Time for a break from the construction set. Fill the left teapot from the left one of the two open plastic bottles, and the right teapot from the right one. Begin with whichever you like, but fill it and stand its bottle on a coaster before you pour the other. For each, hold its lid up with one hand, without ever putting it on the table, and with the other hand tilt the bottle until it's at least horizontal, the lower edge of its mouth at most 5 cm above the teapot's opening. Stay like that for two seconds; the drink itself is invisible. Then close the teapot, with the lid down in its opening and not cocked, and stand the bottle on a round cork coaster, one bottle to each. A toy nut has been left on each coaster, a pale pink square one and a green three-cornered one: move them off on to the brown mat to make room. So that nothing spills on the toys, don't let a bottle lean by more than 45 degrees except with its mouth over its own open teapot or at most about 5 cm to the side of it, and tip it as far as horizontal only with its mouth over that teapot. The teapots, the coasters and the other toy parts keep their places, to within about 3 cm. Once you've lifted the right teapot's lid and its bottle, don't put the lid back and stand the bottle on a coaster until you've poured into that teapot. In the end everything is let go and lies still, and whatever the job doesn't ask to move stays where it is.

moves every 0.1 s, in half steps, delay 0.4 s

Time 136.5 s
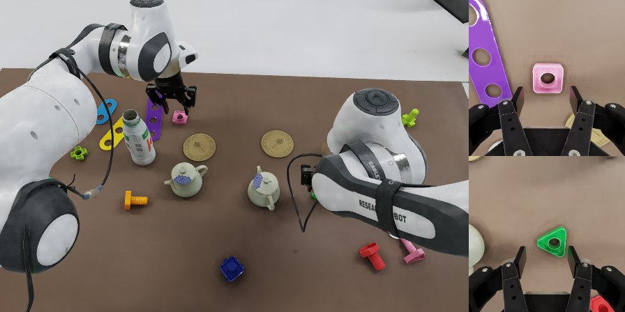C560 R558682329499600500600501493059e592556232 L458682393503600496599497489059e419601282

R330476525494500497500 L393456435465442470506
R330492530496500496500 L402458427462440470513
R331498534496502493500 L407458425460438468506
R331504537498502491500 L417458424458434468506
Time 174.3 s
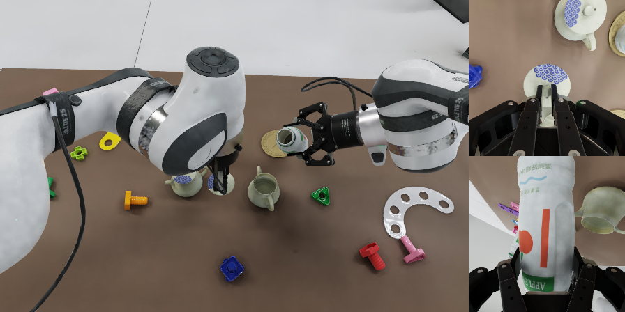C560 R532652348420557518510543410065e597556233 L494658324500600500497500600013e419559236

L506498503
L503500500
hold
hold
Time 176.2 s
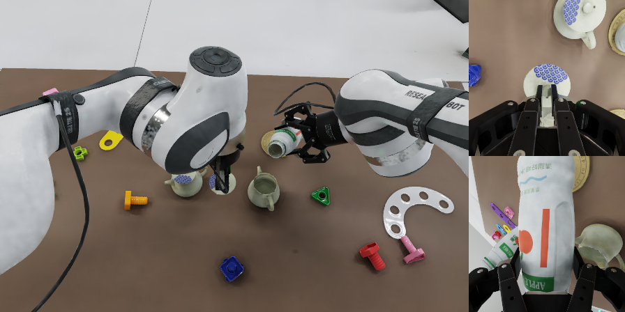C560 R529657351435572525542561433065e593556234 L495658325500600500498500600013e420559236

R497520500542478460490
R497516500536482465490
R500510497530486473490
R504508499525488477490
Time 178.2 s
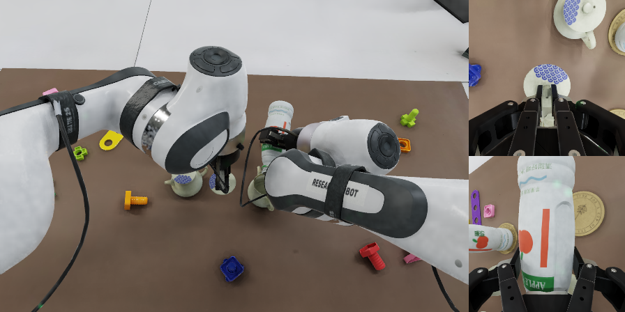C560 R526665354463578551586549487065e586558235 L495658325500600500498500600013e420559236

R503496497
R503498497
hold
hold
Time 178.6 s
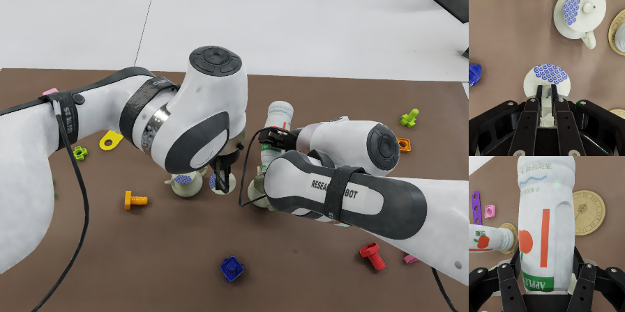C560 R525665354463578551586550486065e586558235 L495658325500600500497500600013e420559236

hold
hold
hold
hold
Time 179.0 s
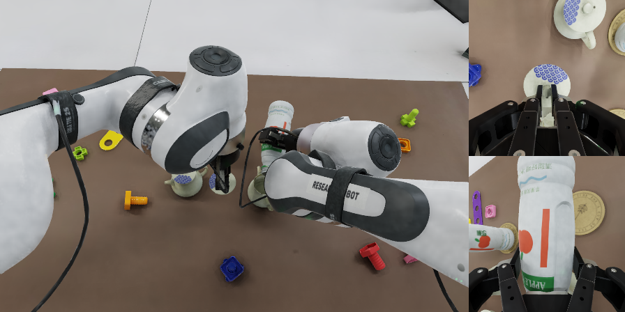C560 R525664353463578551586550486065e586558235 L495657324500600500497500600013e420559236

hold
hold
hold
hold
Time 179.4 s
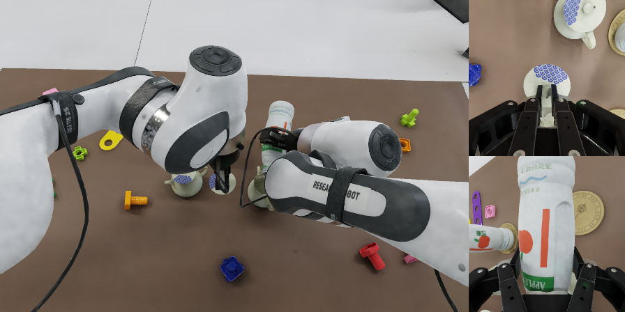C560 R526664353463578551586550486065e587558234 L495657324500600500497500600013e420559236

R500498500490500504490
R501496499481502509490
R504488502464506517490
R508478506454510523490
R508470509442512528490
R509468510438514530490
R505468509436516531490
R504470510433516531490
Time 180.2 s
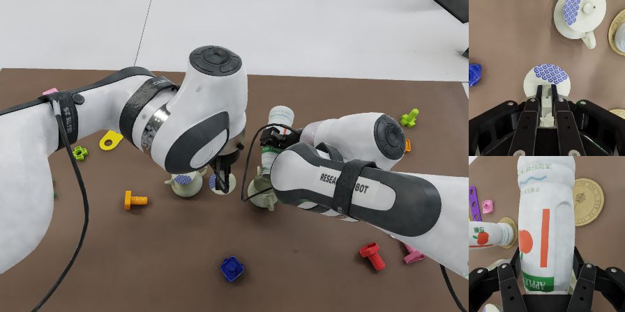C560 R526665351459581542582552478065e588557234 L495657324500600500497500600013e420559236

R499476511432516532490
R495480515432516532490
R495484521430516534490
R495486524430516534490
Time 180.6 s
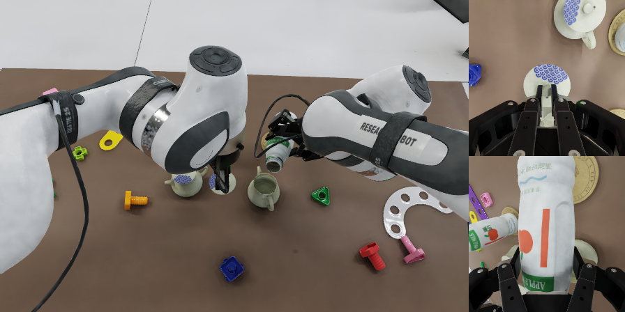C560 R527659349448584518572554455065e591557234 L495658324500600500497500600013e420559236

R497494532430516534490
R498502542430516534490
R501506564429516532490 L521504505
R503506581428514533490 L542508510
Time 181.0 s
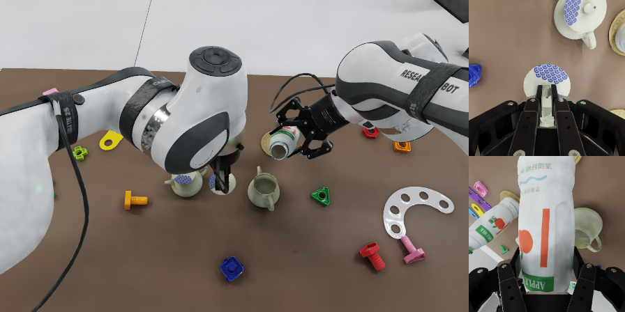C560 R528653346435576493559545433065e594560241 L495658324500600500497500600013e420559236

R508504598432514532490 L580514519
R512506611438512530490 L613520532
R512518605451508523490 L624528538
R508530595461504517490 L623536543
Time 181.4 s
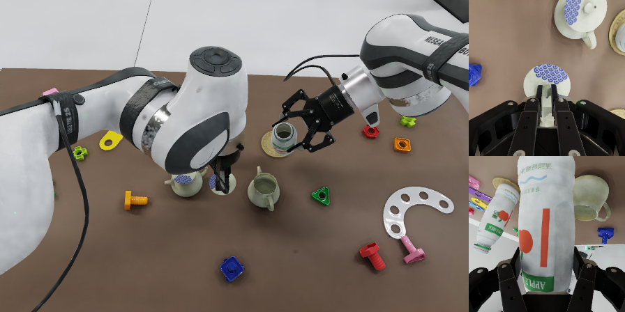C560 R528649348422557476546527415065e598568253 L495658324500600500497500600013e420559236

R502546574474502510490 L601540543
R497556557484500506490 L583538541
R497556538491500502490 L562534538
R496552525493500501490 L548528532
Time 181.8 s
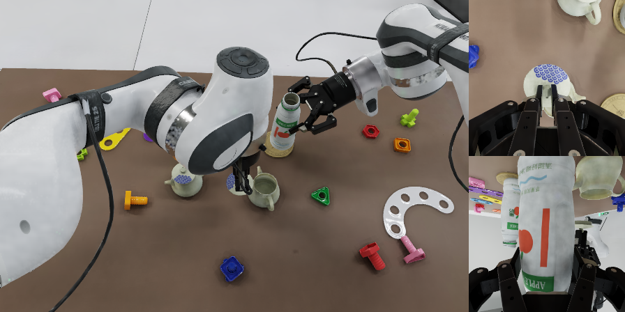C560 R530647360413537468537507407065e602583269 L507658324501600501497499600013e425562239

R498546515494500500490 L536526527
R497542511 L527524521
R497534508 L520520519
R497530508 L516516518
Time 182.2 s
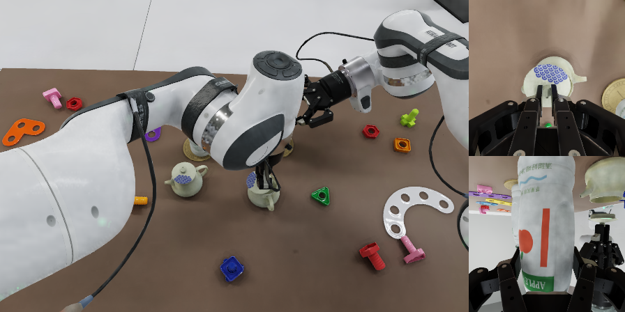C560 R530653367411531466536502407065e603596277 L518662327501600500497500600013e433568245

R498528507 L515514516
R497526506 L515512516
R497526506 L515512516
R497528506 L512512516
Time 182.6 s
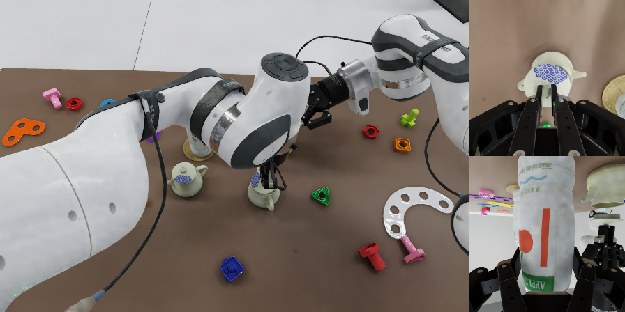C560 R530655368411531466536502407065e603598278 L520664328501600499497501600013e435570247

R497526506 L509510516
R498520504 L504504513
R499510501 L498500510
L494494505
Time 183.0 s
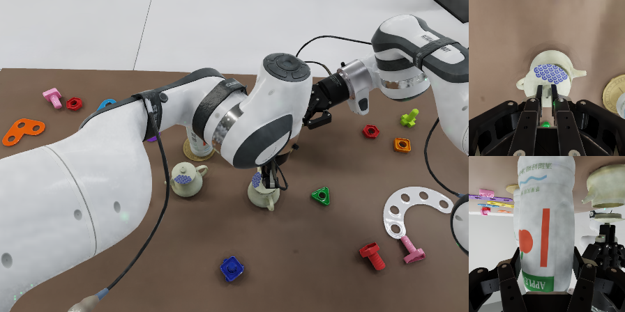C560 R531656368411530466536502407065e603599278 L521665328501600499497501600013e435571248

R501496499 L493494501
R503496497 L493494498
R503498497 L493496495
R504502496 L495496494
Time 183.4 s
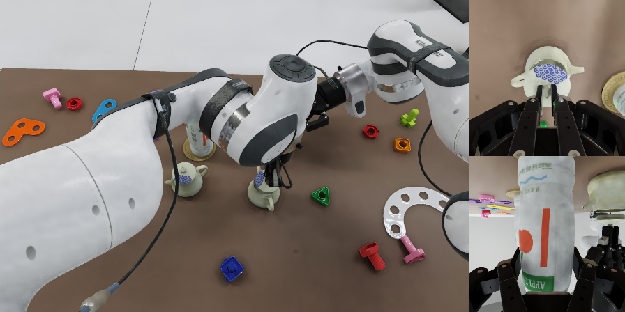C560 R530659369411530466536500407065e603602280 L523666330500600499497501600013e437573249

R503502494 L495496494
R503502494 L495496494
R503502494 L495496494
R502502496 L495498494
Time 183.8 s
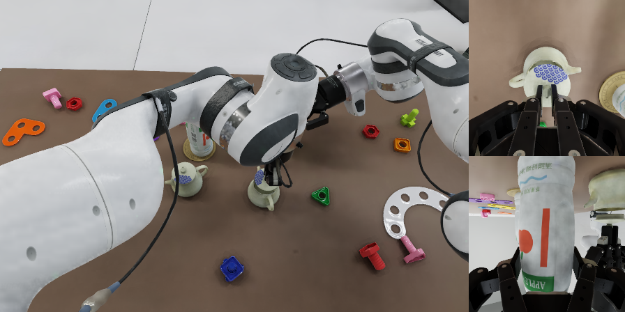C560 R530658369411530466536500407065e603603280 L522666331500600500497500600013e438573249

R502500496 L495498494
L496500496
L496502496
hold
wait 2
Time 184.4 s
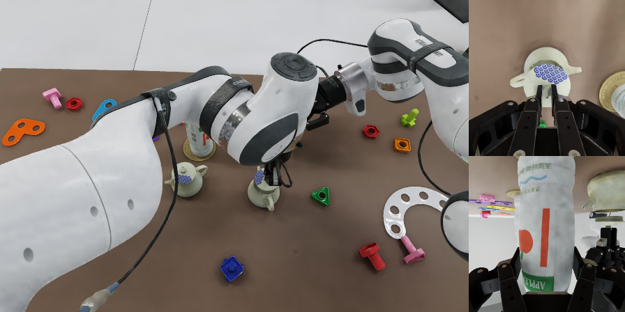C560 R530659369411530466536500407065e603603280 L522665331500600500497500600013e437573249

hold
L503500503
L503500503
L503500503
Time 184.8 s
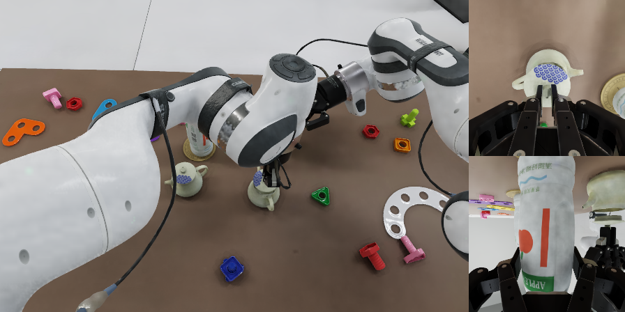C560 R530658369411531465536500407065e603602280 L521666330499600500497500600013e437573249

L503500503
L503500503
hold
hold
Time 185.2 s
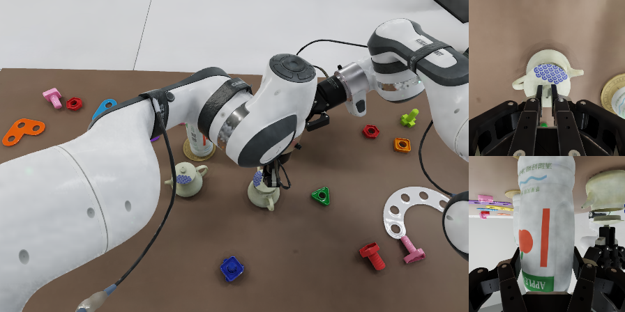C560 R530658368411531465536500407065e603602279 L521666330499600500497500600013e437573249

hold
R500510503 L501510501
R500518503 L501520501
R500524503 L500526500
R498528504 L501530501
R498526504 L501528501
R497526506 L503526503
R497524506 L504524504
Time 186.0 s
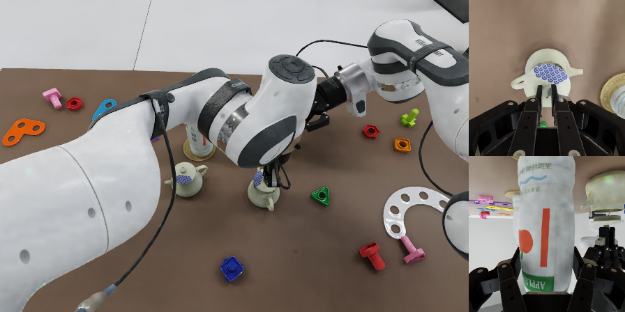C560 R530659368411531465536500407065e603602279 L522666330500600500497500600013e437573249

R497522506 L505522506
R497518506 L505518506
R497516506 L504516504
R497512506 L505514506
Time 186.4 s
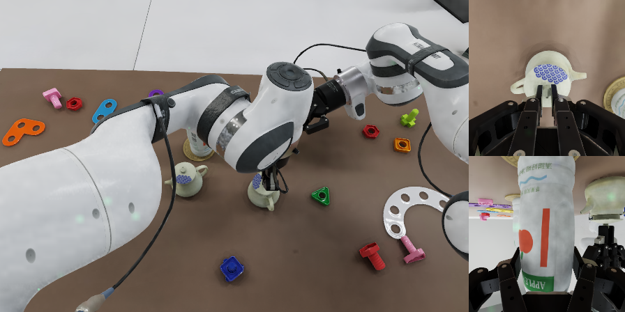C560 R530661368411531465536500407065e603602279 L521669329500600500497500600013e437573249

R497512506 L505514506
R497510506 L507512505
R497508506 L507510505
R497508506 L507504505
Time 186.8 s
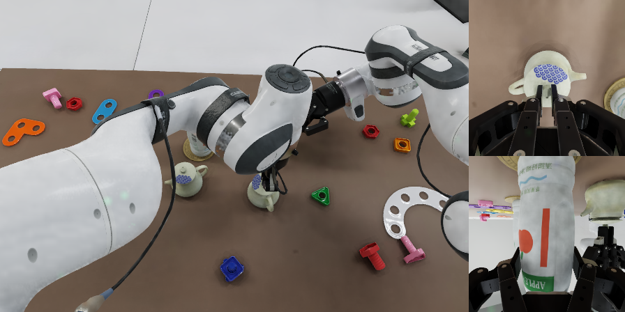C560 R530663368411531465536500407065e603603280 L521670329500600500497500600013e437573249

R497508506 L507502505
R497508506 L507502505
R497508506 L504502504
R498508504 L503502503
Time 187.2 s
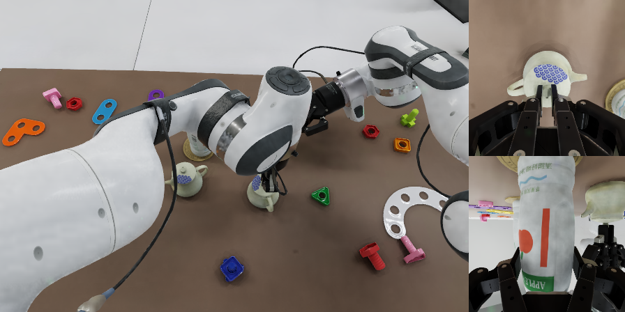C560 R530663368411531466536500407065e603603280 L521671329500600500497500600013e437573249

R500508503
R501508501
R501508501 L497502497
R501508501 L497502497
R501508501 L497502497
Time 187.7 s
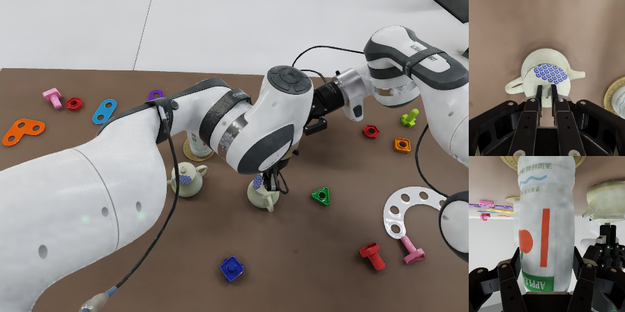C560 R530663369411530466536500407065e603604280 L522671330500600501497499600013e438574250

R501508501 L497502497
R501508501 L497502497
R501508501 L497502497
R503508500499500499523 L497502497499500501520
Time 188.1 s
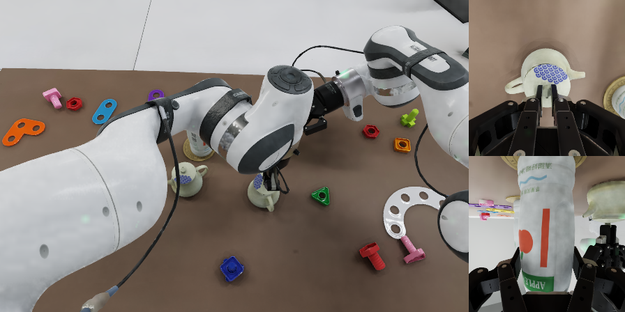C560 R530663369411530465537501407065e603604280 L522671330500600501497499600013e438574250

R503508500499500499523 L497502497499500501520
R503508500499500499523 L497502497500500500520
R503504500499500499517 L500500500500500500512
R501494499500500500505 L501492501
R501486499 L501492501
R501484499 L501492501
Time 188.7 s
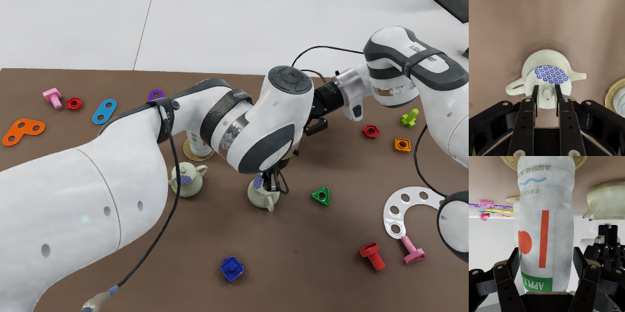C560 R530664369411530465537500407077e603605280 L522672330499600500497500600028e438574250

R502486496 L501492501
R500488494 L501492501
R502492493 L500492500
R500494492 L500494500
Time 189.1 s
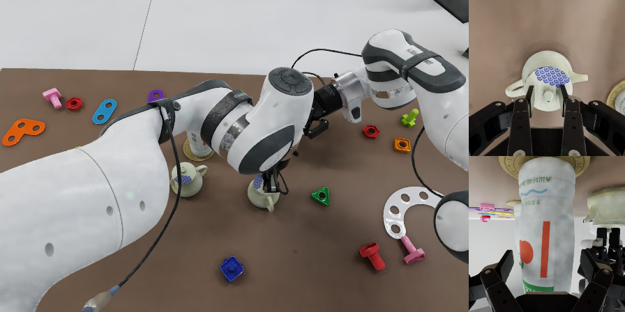C560 R530666369411530465536500407087e603606281 L522673330499600499497501600034e438574250

R500498492 L499494499
R509482495 L499476499
R518464499 L499456499
R531440504 L485420487
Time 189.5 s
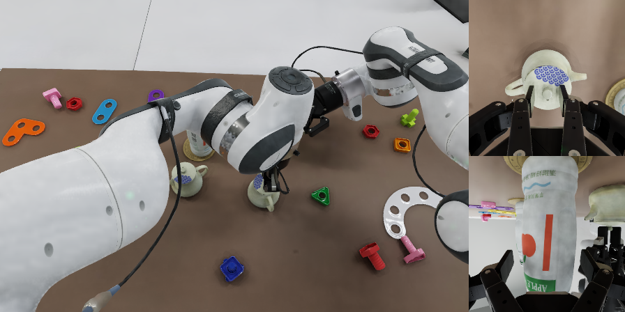C560 R530664370411531466536501407087e602606281 L522672330499600500497500600034e438574250

R543422512 L472390472
R554396518 L451384452
R563380524 L436390439
R543368494 L432416434
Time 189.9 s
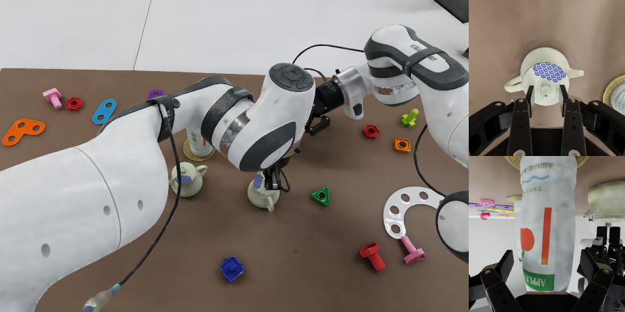C560 R530662369411530465537501407087e603605280 L522670331500600500497500600034e438574249

R522366464 L431442433
R485378421 L439464439
R459388389 L449476447
R440402363 L458484457
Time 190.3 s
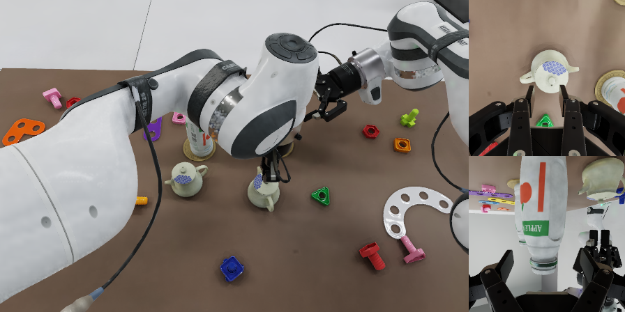C560 R538647371411530465537501407087e605600278 L519653327500600501497499600034e433568244

R432414354497506503500 L465486462
R435428357500508503500 L470488467
R439440364500508503500 L474490472
R449452387501510504500 L478494476
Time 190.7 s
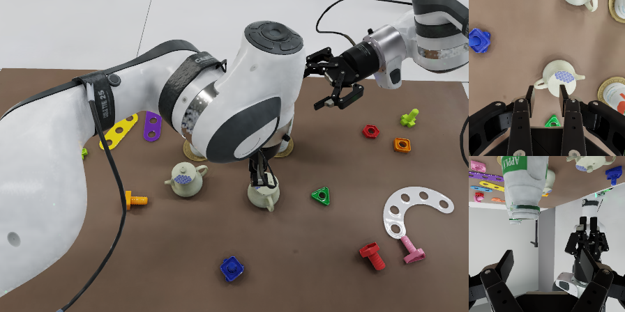C560 R537628362413532463539501408087e606587271 L512645321500600501497499600034e426562238

R458458409501510504500 L484498479
R468468435503510506500 L485502481
R474472453503510506500 L487504482
R479476471501508507500 L487504482
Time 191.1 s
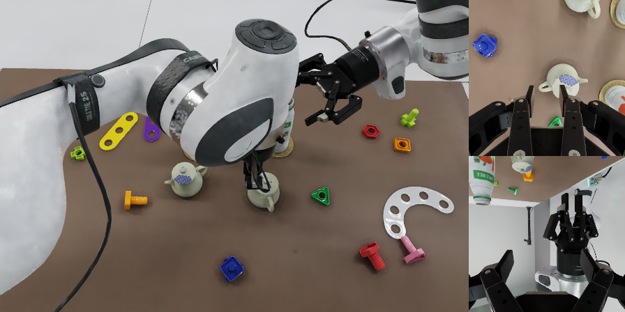C560 R528617343414532461541499409087e603569255 L509643319500600501497499600034e424560235

R483478481502508509500 L488502484
R483480491502508509500 L489500485
R485480495504508507500 L492498488
R487484501504508507500 L496498493
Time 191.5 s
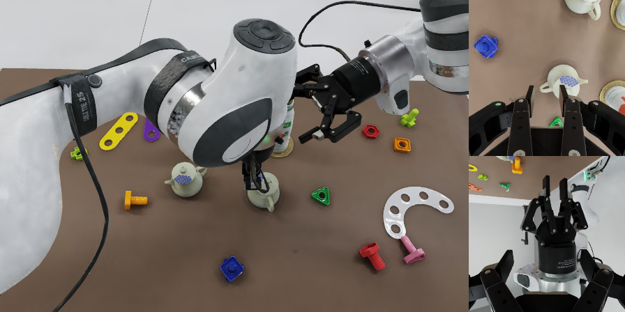C560 R523611330414533462540498408087e600560242 L509643318499600501497499600034e423559235

R490486507503506506500 L500500494
R490488509503506506500 L504500499
R490490512503506506500 L506502500
R491490514501506507500 L507502502
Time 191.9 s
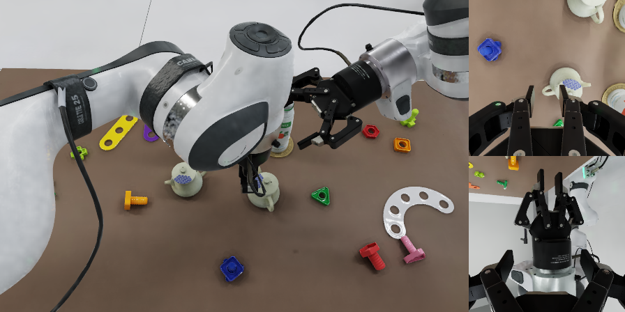C560 R521609325413533462539498408087e600557238 L507643317499600500497500600034e422559234

R491490514501506507500 L507502502
R492492510503506506500 L507502502
R495496507 L507502502
R497498503 L506502503
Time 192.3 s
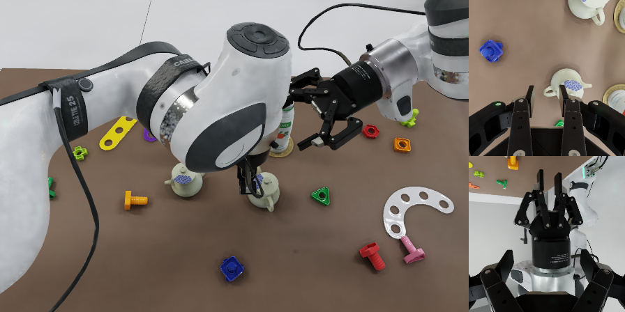C560 R521609325413533463539498408087e600557237 L507643316499600500497500600034e421558233

L506502503
L506502503
L504502504
L504502504
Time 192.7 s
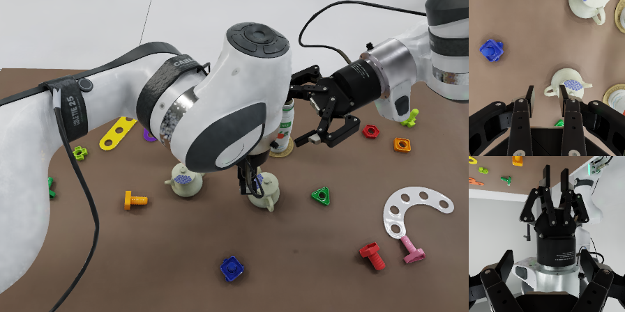C560 R520608326412531465537499407087e599557237 L507643316499600500497500600034e421558233

L504502504
L504502504
L504502504
L504502504
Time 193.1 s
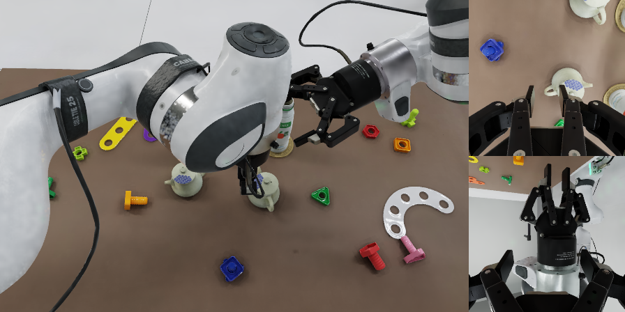C560 R520608326411531465536500407087e599557236 L507643316499600500497500600034e421558233

L503500503
hold
hold
hold
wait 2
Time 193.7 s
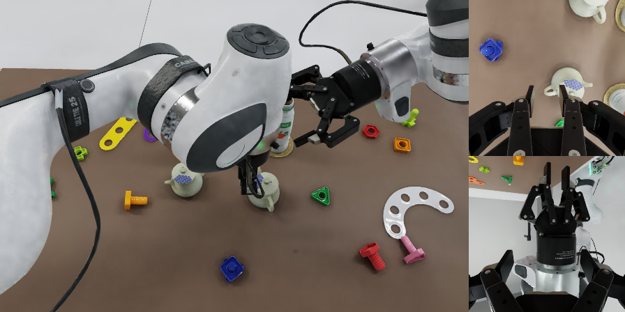C560 R520608326411531465536500407087e599557236 L507643316499600500497500600034e422559233

hold
hold
hold
hold
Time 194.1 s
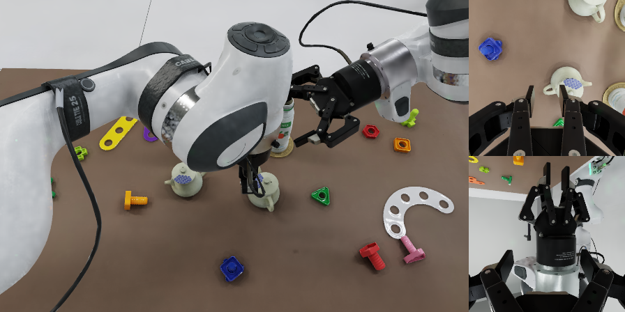C560 R520608326411531465536500407087e599557236 L507643316500600500497500600034e422559234

done
